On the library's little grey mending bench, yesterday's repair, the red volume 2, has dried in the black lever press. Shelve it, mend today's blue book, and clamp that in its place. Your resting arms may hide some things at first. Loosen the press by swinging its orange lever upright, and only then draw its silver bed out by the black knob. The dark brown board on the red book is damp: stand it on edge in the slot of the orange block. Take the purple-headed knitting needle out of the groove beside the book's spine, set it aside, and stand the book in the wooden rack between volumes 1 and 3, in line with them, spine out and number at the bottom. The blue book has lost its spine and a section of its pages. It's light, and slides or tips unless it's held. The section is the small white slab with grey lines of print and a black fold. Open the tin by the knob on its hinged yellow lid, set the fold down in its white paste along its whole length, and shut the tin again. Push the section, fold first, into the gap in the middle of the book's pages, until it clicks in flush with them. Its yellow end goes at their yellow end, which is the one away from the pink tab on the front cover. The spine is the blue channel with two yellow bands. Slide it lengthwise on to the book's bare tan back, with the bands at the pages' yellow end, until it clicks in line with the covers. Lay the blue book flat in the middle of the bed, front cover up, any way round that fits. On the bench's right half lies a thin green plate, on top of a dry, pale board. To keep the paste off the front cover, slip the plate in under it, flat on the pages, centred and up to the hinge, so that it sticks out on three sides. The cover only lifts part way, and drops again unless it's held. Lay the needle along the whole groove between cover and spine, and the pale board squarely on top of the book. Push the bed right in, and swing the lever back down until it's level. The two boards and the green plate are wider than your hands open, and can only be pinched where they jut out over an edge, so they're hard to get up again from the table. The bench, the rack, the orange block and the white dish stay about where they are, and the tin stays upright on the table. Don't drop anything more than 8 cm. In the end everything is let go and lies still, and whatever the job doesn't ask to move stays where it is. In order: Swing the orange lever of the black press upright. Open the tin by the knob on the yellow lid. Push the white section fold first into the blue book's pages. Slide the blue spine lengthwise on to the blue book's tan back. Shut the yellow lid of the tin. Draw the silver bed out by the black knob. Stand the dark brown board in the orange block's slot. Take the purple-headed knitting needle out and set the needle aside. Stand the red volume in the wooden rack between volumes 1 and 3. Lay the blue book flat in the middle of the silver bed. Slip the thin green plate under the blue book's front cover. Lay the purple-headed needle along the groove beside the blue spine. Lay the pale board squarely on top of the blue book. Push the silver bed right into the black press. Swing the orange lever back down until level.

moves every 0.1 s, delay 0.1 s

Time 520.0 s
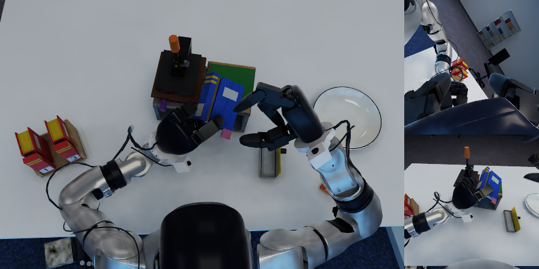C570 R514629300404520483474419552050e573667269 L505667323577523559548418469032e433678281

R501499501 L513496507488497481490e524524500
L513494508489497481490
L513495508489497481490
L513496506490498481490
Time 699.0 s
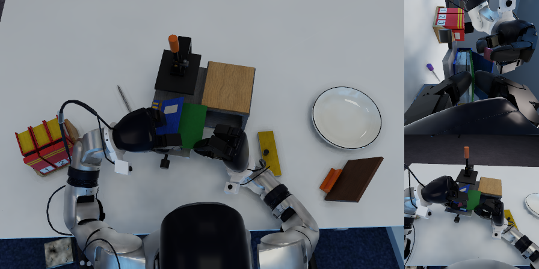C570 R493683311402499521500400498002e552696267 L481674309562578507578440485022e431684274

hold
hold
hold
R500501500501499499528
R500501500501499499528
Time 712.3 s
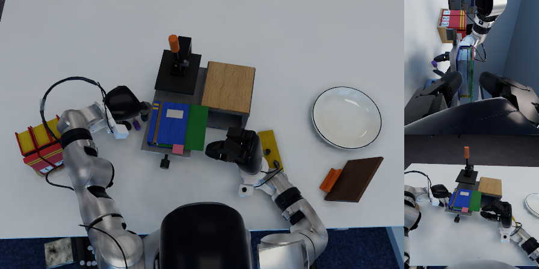C570 R501684309402500520499400497022e557695265 L453711339511599498590491542031e441665292

L498505498
L498505499
L498505499
L498505499
L498505499
L498505499
L498505499
L497507496497500501500
L496509496496500502500
L496509496496500502500
L497509496496500501500
L497509496496501501500
L497509496496501501500
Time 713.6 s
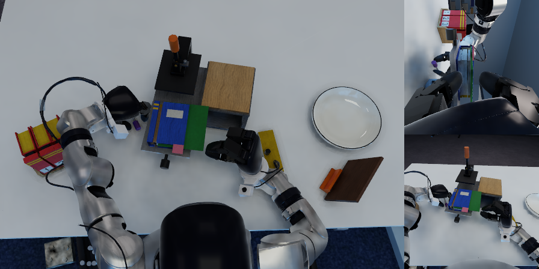C570 R501684309402500520499400497022e557695265 L452711339511599498590490542031e441665292

L497509496496501501500
L497508496496500501500
L497508496496500501500
L497509496496500501500
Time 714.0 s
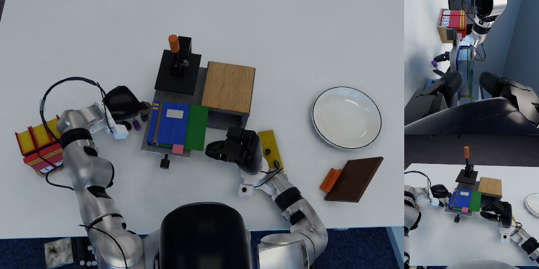C570 R501684309402500520499400497022e557695265 L452711339511599499590490542031e441665292

L497509496496501501500
L497509496496501501500
L497509496496501502500
L497509496496501502500
L497509496496501501500
L497508496496501501500
L497508496496501501500
L497510494496500502500
L497512494495501502500
L497512494495501502500
L497512494495501502500
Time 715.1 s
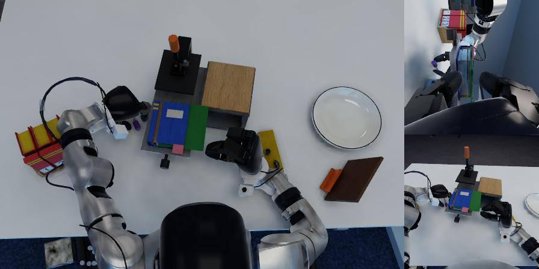C570 R501684309402500520499400497022e557695265 L452711339511599499590490542031e441665292

L497512494495501502500
L497512494495501502500
L497512494494501502500
L497512494494501502500
L497512494495501502500
L497512494494501502500
L497512494495501502500
L497512494494501502500
L497512494495501502500
L497512494495501502500
L497512494495501502500
L497512494495501502500
L497512494495501502500
L497512493496500503471
L497512493496500503471
L500509493496500501482
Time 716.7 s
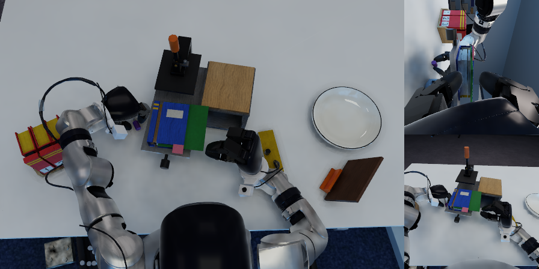C570 R501684309402500520499400497022e557695265 L451712338509600498590493543018e440665292

L501508494497501500489
L501508494497501500489
L501508494497501500489
L501508494496501501490
L501508494496501501490
L501508494496501500490
L501508494497501500490
L501508494497501500490
L501508494496501501490
L501508494496501501490
L501508494496501501490
L501508494497501500490
L501499494
L501491495498503499490
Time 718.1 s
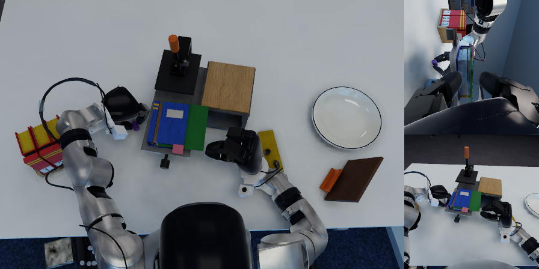C570 R501684309402500520499400497022e557695265 L451712338509600498590493543014e440665292

L501492495498502499490
L499494499
L498497501
L499497501
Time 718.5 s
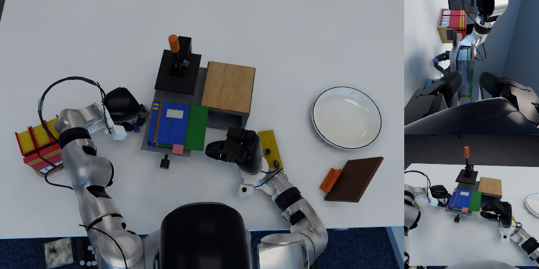C570 R501684309402500520499400497022e557695265 L452711337510599495591493540014e441664292

L499497501
L499497501
L499497501
L499498501
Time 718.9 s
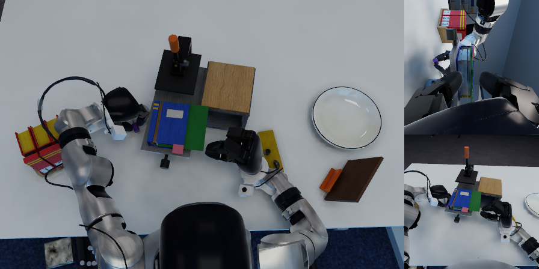C570 R501684309402500520499400497022e557695265 L452711337510599495591493541014e441664292

L499498501
hold
hold
hold
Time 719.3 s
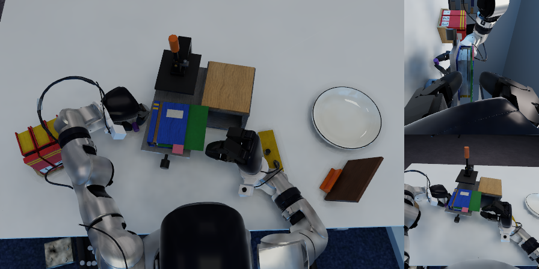C570 R501684309402500520499400497022e557695265 L451711337510599495591493541014e441664292

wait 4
L497493499503503500490
L498492497505502501490
L499487495509503501490
L500483493511503502490e462533465
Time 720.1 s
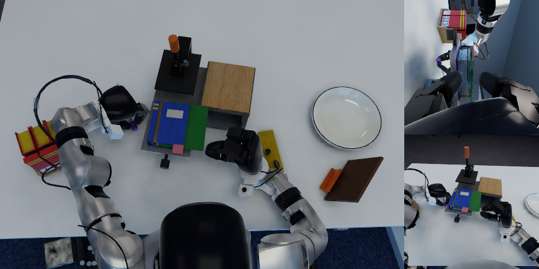C570 R501684309402500520499400497022e557695265 L450710336508600496592494539014e438664290

L506464498517504497490
L508461502513504498490
L501473497508502498490
L502464490507502497490
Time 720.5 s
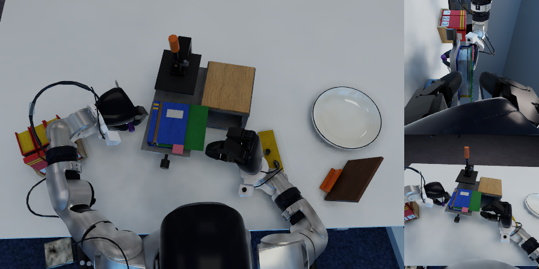C570 R501684309402500520499400497022e557695265 L450703334506599508594491534014e429671280

L503451485508502497490
L510443475510506496490
L515442468512509495490
L522450460510513494490
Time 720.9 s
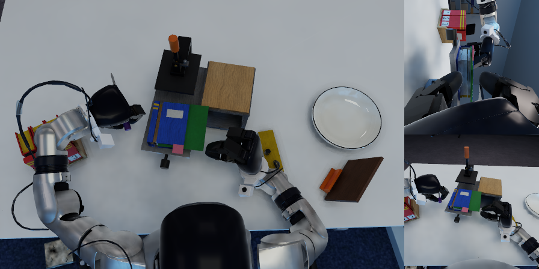C570 R501684309402500520499400497022e557695265 L451688329508598517595488529014e424669275

L526455456508516494490
L527468459502518493490
L523480466498517493490
L516489476496513494490
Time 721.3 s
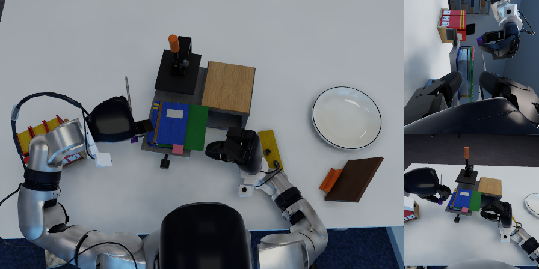C570 R501684309402500520499400497022e557695265 L461674315517596522598480509014e419666268

L513495481494512494490
L512498485493511494490
L511500488492510494490
L508502493492509494490
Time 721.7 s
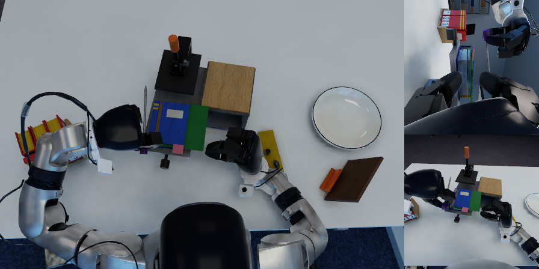C570 R501684309402500520499400497022e557695265 L467672309526596512596474494014e420665269

L506504496492507495490
L505505497493506495490
L502503498495503496490
L501503499496502497490
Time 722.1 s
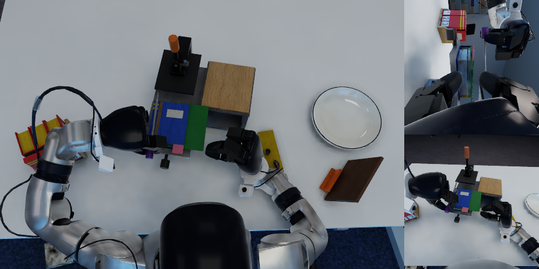C570 R501684309402500520499400497022e557695265 L470674307532595501594468488014e421666272

L500504500496502497490
L501506500496502497490
L500504501498501497490
hold
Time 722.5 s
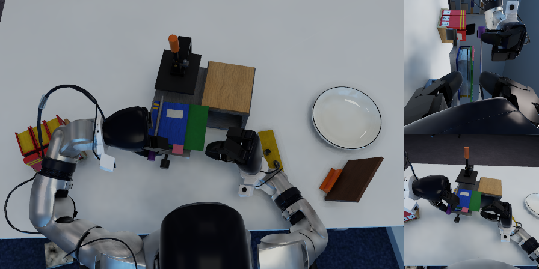C570 R501684309402500520499400497022e557695265 L471676306534594495593465486014e422668273

hold
hold
hold
hold
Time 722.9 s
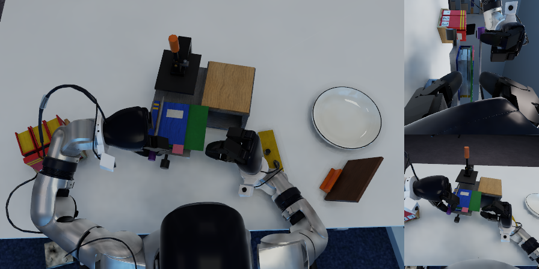C570 R501684309402500520499400497022e557695265 L471676307535593495592464486014e423668274

hold
hold
hold
hold
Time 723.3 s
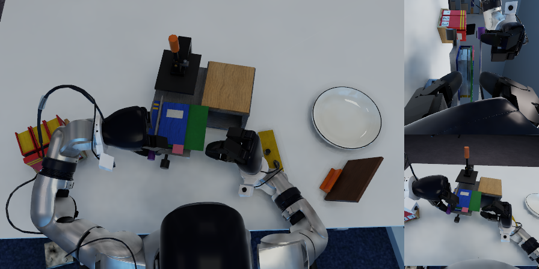C570 R501684309402500520499400497023e557695265 L470676307536593495592464487014e423668273

L500503501499500500490
L499506501
L499506501498500501490
L499507502
L499508502498500501490
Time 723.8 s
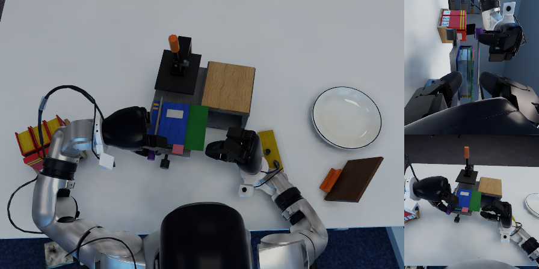C570 R501684309402500520499400497023e557695265 L470677307536593494592463488014e423669274

L500506502
L500503501
hold
hold
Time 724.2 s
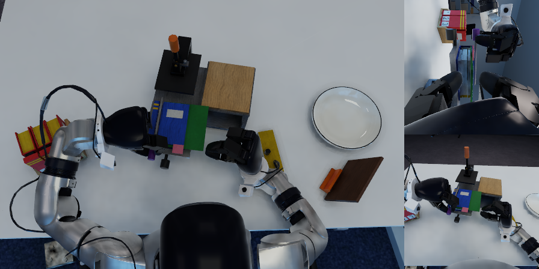C570 R501684309402500520499400497023e557695265 L470679308536593493592463488014e423670274

hold
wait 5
L499501500
L499503501
L499505501
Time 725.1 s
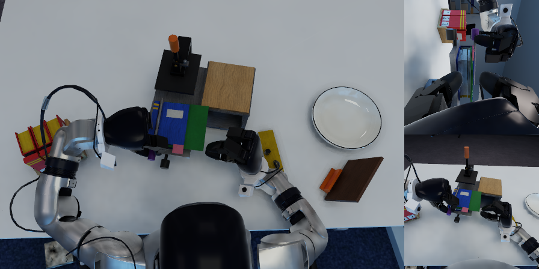C570 R501684309402500520499400497023e557695265 L470679308535593492592464488014e424670274

L500505501500499499490
L500504501
L500503501
L500502500500500499524
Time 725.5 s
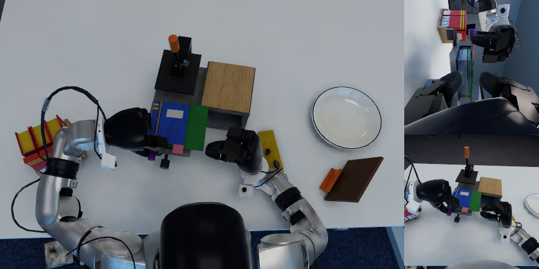C570 R501684309402500520499400497023e557695265 L470681308535593493593464488014e424671274

L500501500500500499524
L500500500500500499518
L500501500499499499513
L500500500499499499509
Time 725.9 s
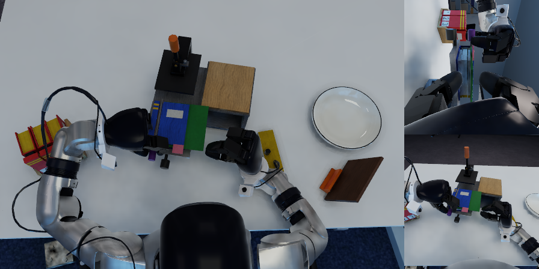C570 R501684309402500520499400497023e557695265 L470681308535593493593464488025e424671274

L500500500500500499507
L500500499500500499506
L500500499500500499505
L500500500500500499505
L500500500500500499505
L500500500500500500505
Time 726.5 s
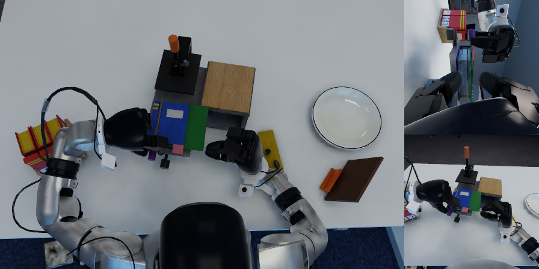C570 R501684309402500520499400497023e557695265 L470681308536593493592463488028e424671274

L500500500500500500505
L500500500500500499505
R507491510503502494500 L498494500500500499505
R514481519506504487500 L495488500500500500505
R513482516505504490500 L496489500
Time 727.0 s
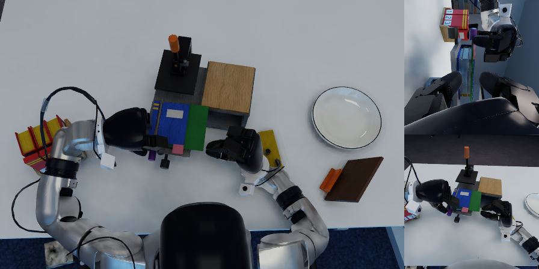C570 R502683311402505520493400494023e557693266 L469680308536593494592464488029e424670274

R511481520506505490500 L494483500
R510480527508507487500 L490474501
R512478535510509483496 L492479501
R513482536509510483500 L497491500498500498500
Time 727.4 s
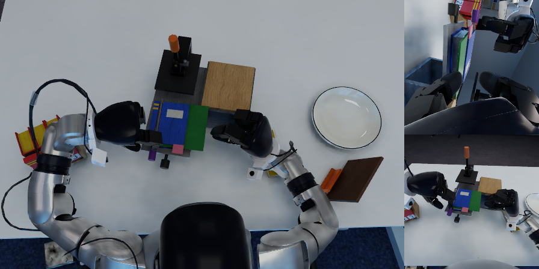C570 R505677319405519526476404485023e561687271 L467673309535594495593465488029e423665275

R512486536508510483491
R512490536508510482492
R511494535507510481489
R511498533506510480492
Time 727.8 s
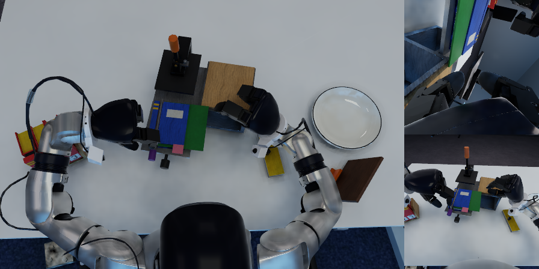C570 R508671331414534539455414477017e561680279 L466672309536593494592464488029e422664275

R510502531505510479492
R510503530505509479495
R510505528504509479493
R510507524503508481500
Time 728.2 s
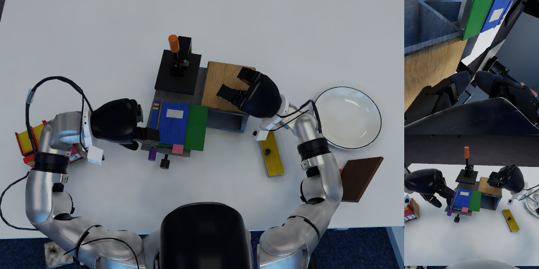C570 R511671341429550550433429476003e560673285 L466672309536593493592463488029e422664275

R507506518502506486500
R506505514501505489500
R505504511501504490500
R505503510501504491500
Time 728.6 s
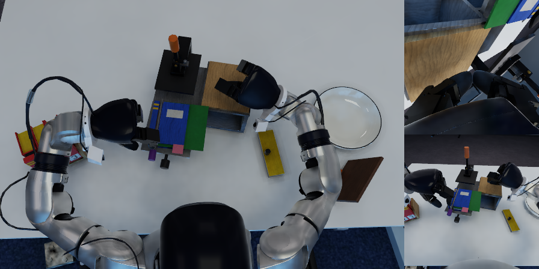C570 R513674347442560555420443479000e558669288 L466672309536593493592463488029e422664275

R504501509501503492500
R503501507501503494500
R503502506501503494500
R502502506501502495500
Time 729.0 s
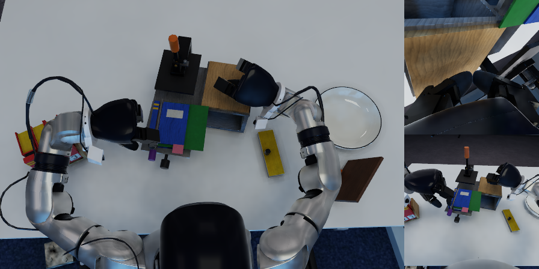C570 R514677349450565557415451481000e557668289 L466672309536593493592463488029e422664275

R501499505501502497500
R502496504
R502494503
R501494502
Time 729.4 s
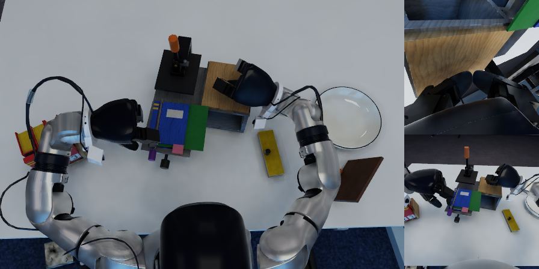C570 R514678350454568557412455482000e557668289 L466672309536593493592463488029e422664275

R502494502
R501493502
R502493503
R502493503
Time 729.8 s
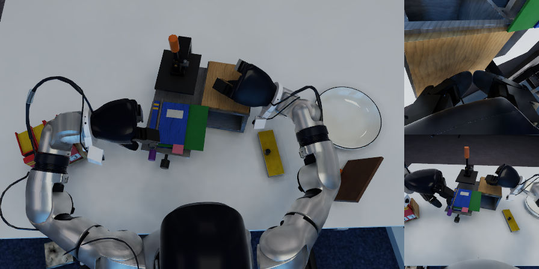C570 R514678350454568557412455483000e557668289 L466672309536593493592463488029e422664275

R502493502
R502493502
R501493502
R501493502
R501493502
R502493502
R502493503
R502493503
R502493503
R502493502
R502493502
R502497503
R502502503502501502500
R502504504502501502500
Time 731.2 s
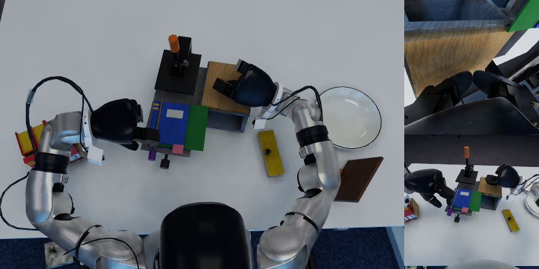C570 R514679350454568557412455482000e557668289 L466672309536593493592463488029e422664275

R502504504
R503502504
R503503503
R503502503
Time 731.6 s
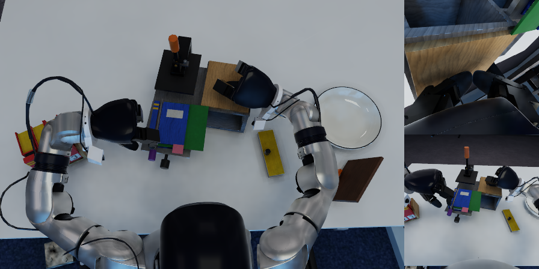C570 R514680350451565558414453481000e556669289 L466672309536593493592463488029e422664275

R502502503
R505502502
R507502502
R511502501
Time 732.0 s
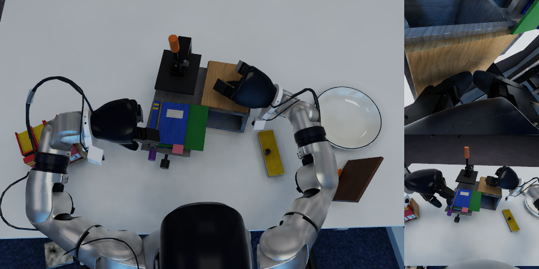C570 R514680350451565559414452481000e556669289 L466672309536593493592463488029e422664275

R515502501
R518503501
R519503501
R519503500500502498500
